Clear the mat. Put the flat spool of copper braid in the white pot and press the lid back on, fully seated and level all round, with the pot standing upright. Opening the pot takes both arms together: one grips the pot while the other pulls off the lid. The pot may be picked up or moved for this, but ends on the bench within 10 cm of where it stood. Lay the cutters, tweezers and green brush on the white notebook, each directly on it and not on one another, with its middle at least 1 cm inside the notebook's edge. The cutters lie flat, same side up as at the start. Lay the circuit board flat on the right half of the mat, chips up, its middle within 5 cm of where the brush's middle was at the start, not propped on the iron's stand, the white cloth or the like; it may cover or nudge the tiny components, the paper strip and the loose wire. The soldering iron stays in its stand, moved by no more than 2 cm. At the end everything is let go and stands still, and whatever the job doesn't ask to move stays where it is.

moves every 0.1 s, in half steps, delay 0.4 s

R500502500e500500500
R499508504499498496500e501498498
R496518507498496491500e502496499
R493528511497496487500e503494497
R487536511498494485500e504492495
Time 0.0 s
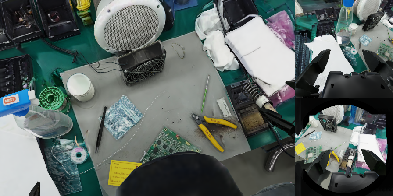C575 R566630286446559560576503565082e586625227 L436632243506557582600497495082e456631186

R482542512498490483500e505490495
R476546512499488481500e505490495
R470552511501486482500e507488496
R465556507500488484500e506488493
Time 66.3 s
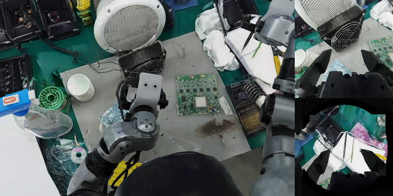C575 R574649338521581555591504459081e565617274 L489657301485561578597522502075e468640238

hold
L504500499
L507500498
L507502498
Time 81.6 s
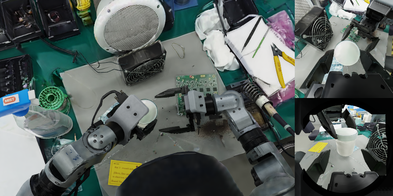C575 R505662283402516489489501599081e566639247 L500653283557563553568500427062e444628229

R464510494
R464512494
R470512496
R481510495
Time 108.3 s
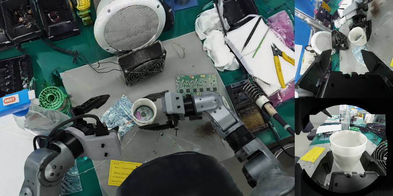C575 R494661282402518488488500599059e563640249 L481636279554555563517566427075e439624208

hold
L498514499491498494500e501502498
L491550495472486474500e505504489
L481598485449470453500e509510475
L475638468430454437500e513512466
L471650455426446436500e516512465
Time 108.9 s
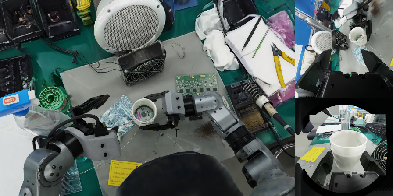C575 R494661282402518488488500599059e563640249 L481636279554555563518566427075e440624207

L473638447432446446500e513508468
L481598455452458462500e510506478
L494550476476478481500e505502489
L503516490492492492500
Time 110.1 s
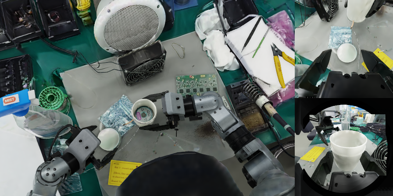C575 R494661282402518488488500599059e563640249 L473669269557562554569500428075e443625200

hold
L505510504
L509520506
L508528508
L501532504
L498534499
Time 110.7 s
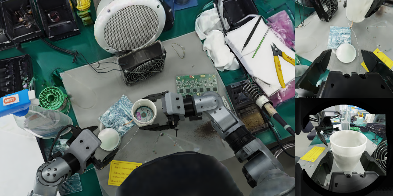C575 R494661282402518488488500599059e563640249 L474669269558562553569499427075e443626200

L496528499
L496520499
L498512499
L498506499
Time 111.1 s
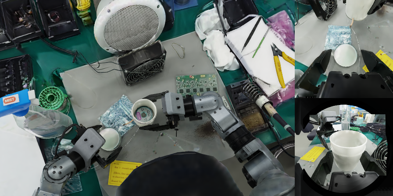C575 R494661282402518488488500599059e563640249 L476674270558561554569498428075e444629202

L498504499499502502460
L498504499499502502460
L496504501499502504460
L498504499499502502460
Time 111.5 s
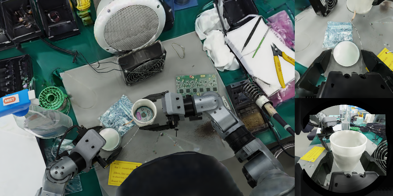C575 R494661282402518488488500599059e563640249 L476676270558561554569499428075e445630202

L496504499499500502460
L496504499499500502460
L496472499
L499442498
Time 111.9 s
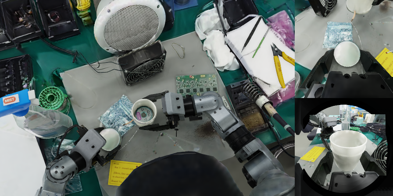C575 R494661282402518488488500599059e563640249 L476676270558561554568499427062e445630202

L510406503
L523388508
L539382511
L550380516
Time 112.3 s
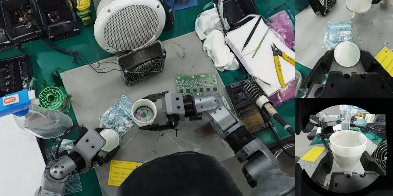C575 R494661282402518488488500599059e563640249 L474673269557564552568500427062e444628202

L569384515
L578392511
L557438495492502498490
L528486481488504499490
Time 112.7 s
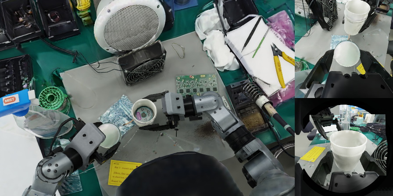C575 R494661282402518488488500599059e563640249 L479654272557562554568501427062e440623207

L502508484490500499490
hold
L502494501
L499494504
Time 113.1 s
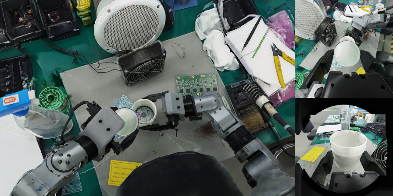C575 R494661282402518488488500599059e563640249 L489640274557562553568501427062e439623219

L499496504
L499496502
hold
hold
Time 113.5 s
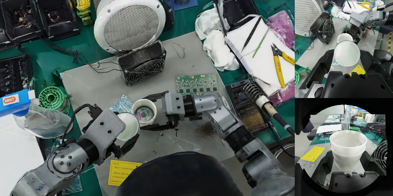C575 R494661282402518488488500599059e563640249 L489641273557563552568499427062e439622219

hold
hold
L508504508
L516508517
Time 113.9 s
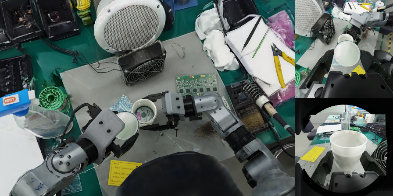C575 R494661282402518488488500599059e563640249 L489640273557562553568499427062e439623219

L524514519
L522520516
L520520518
L513516512
L511516511e502498515
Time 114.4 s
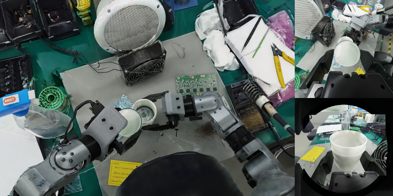C575 R494661282402518488488500599059e563640249 L492640276558561553568500426062e440624222

L513514512e502496515
L519512515
L519512513
L515510512
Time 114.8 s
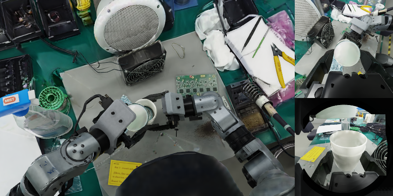C575 R494661282402518488488500599059e563640249 L494642278558562553568499427062e442625227

L511508511
L511508511
L510508509
L510508509
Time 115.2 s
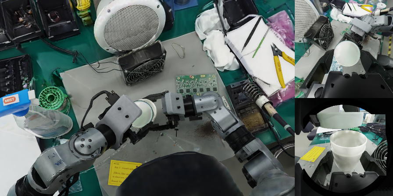C575 R494661282402518488488500599059e563640249 L497644281558562553568499427062e443626229

L507506506
L503508503
L502510501
L502510501
